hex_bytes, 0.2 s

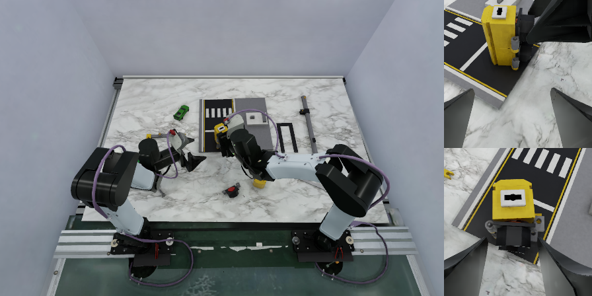R 23 750 461, -39 40 83, 89 -4 44, 54. L -89 758 426, 84 11 53, 54 -1 -84, 85. Camera 840, 0 87 49, 100 0 0

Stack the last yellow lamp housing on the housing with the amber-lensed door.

6FA8576267E463D8535B6800800800800800800000
